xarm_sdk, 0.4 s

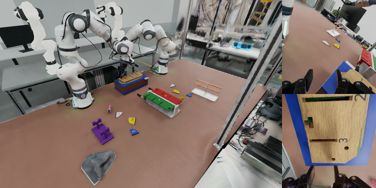R 3 -127 162, -6 -38 -92, 100 -2 -6, 40. L -97 168 161, 87 36 -34, 49 -71 50, 46. Camera 1050 -716 775, -63 52 -58, 64 77 0
right.set_servo_cartesian([2.7, -127.0, 162.5, -176.3, 22.1, 90.0])
right.set_gripper_position(397)
left.set_servo_cartesian([-96.8, 167.8, 160.9, 124.4, -52.4, 84.1])
left.set_gripper_position(464)

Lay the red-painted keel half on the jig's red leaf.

right.set_servo_cartesian([14.1, -158.3, 147.3, -179.9, 21.0, 89.5])
right.set_gripper_position(401)
left.set_servo_cartesian([-96.9, 167.5, 161.0, 124.4, -52.4, 84.1])
left.set_gripper_position(458)
